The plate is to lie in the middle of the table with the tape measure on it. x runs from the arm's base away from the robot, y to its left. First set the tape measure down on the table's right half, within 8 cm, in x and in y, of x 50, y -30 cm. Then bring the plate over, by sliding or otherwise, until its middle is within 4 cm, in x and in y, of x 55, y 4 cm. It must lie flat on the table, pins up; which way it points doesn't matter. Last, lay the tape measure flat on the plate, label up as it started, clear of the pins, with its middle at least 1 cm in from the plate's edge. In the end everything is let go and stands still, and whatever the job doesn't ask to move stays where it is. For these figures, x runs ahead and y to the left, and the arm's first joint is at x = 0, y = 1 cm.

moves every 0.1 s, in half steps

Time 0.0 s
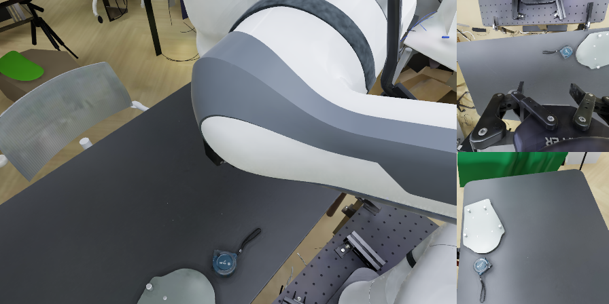C554 R506602327513598514425519437087e593529245

R494530490499506502500
R489558480499514504500
R479608463498532508500
R470644450495548509500
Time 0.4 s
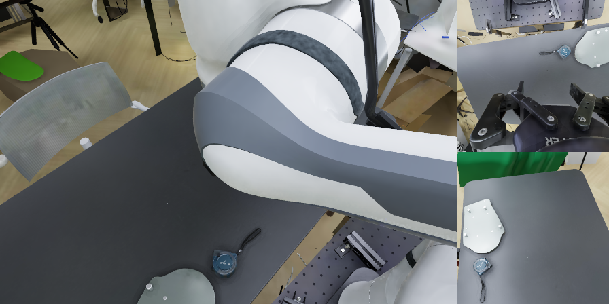C554 R505611324511599512419516443087e592529245

R466668443494562513500
R466678443492572514500
R467678445492578514500
R469676448492580514500
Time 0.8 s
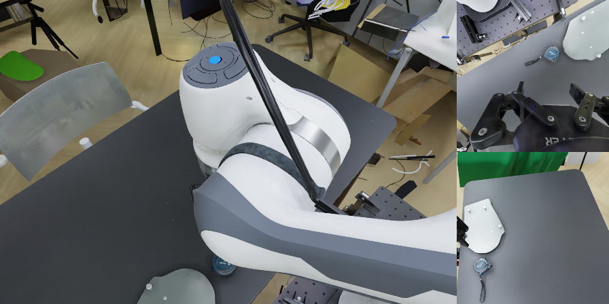C554 R499637315506600506404508475087e586526248

R468676450492576512500
R470676452492572512500
R475668462492554508500
R479660469492540506500
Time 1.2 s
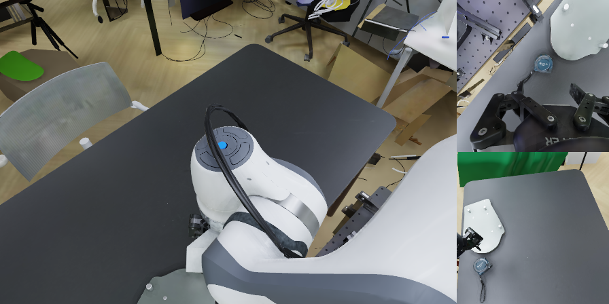C554 R496659308501600503400501504087e575523255

R483630481491524502500
R485604487491516502500
R487572496494508500500
R487548503496506501500
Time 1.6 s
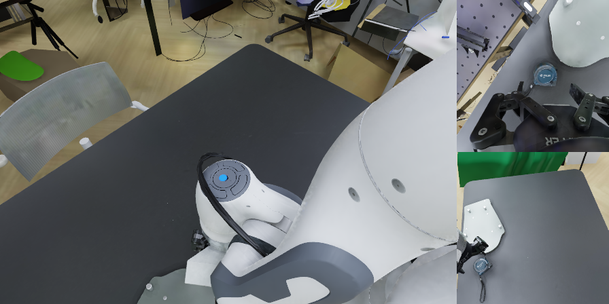C554 R495678305500600500401500514087e558522273

R486528504
R486516504
R489508503
R489504503
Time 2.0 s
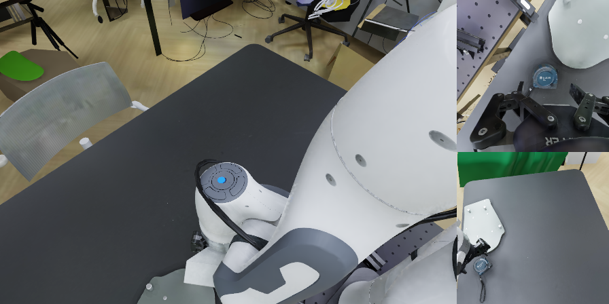C554 R495680305500600499401500514087e555522278

R491502504
R491502504
R493502504
R493502504
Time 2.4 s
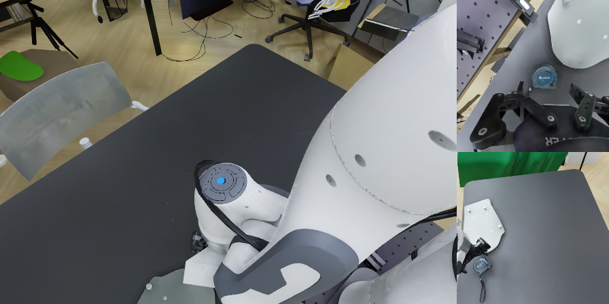C554 R495680305500600500401500515087e555522278

R493502502
R496502501
R496502499
hold
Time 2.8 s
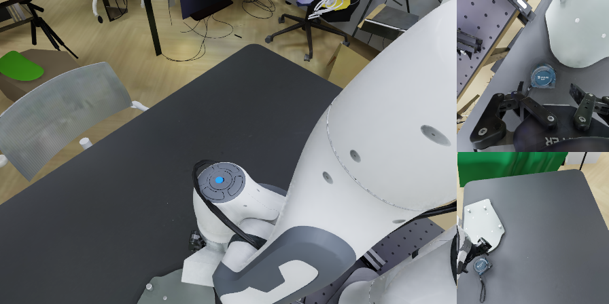C554 R494681305500600499401500515087e554522279

hold
hold
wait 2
R502520501502498501500
R502542501502496501500
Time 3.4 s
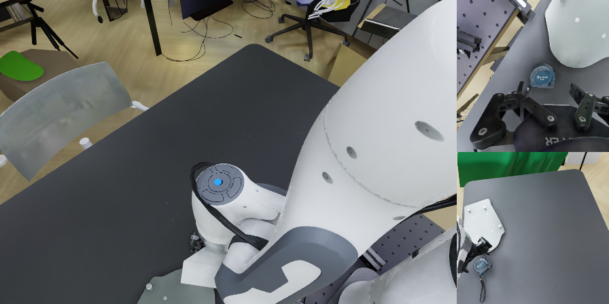C554 R493681306500600502401500514087e553523281

R502562499
R505578495494498500500
R504574495490500499500
R500566494490500497500
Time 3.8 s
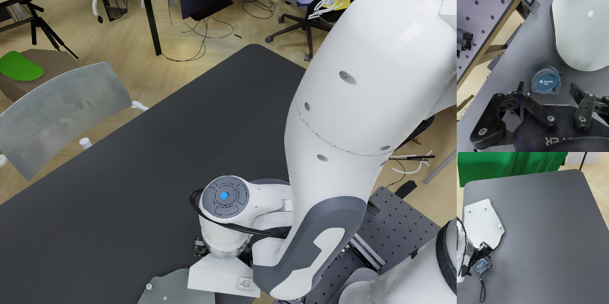C554 R494689306499600502401498512087e548526294

R493546494
R493530496
R494516500
R498508501
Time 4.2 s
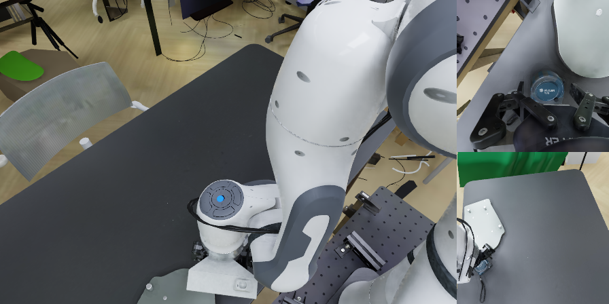C554 R494696305500600498401500513087e542531301

R499502504
hold
hold
hold
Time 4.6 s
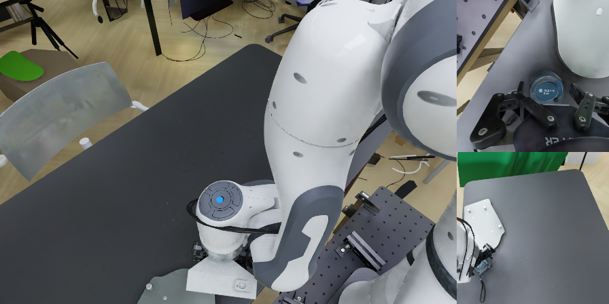C554 R493696305500600499401500513087e541531301

R501500502502500499460
R501500502502500499460
R500498500502500501460
R500498500502500501460
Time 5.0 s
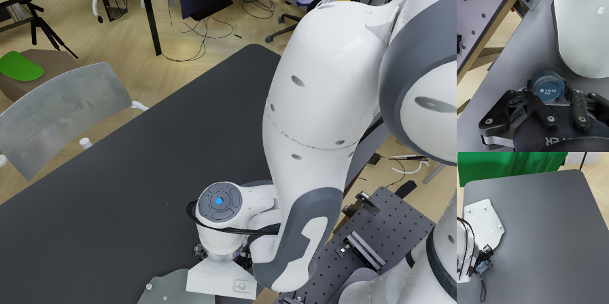C554 R494696305500600499401500512061e540531300

R502492501502500501460
R502492501502500501460
R502492501500500500460
R502492501
R502492501
R502492501
R502492501
